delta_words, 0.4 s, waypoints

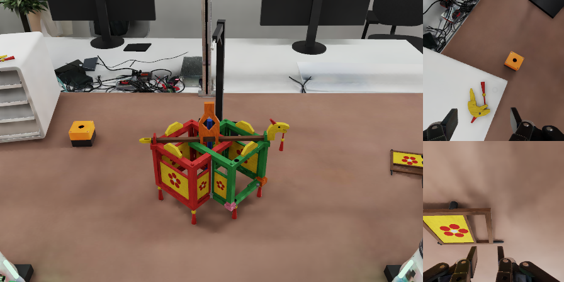R 700 740 923, -56 79 25, -38 2 -92, 27. L -714 337 1134, 30 94 15, 54 -3 -84, 67. Camera 817, 0 59 81, 100 -1 0

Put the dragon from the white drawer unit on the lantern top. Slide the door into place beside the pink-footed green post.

R right 0 tipaway 0 close 1 L left 38 down 67 near 19 tipaway 2 ccw 13 tipright 3 open 1
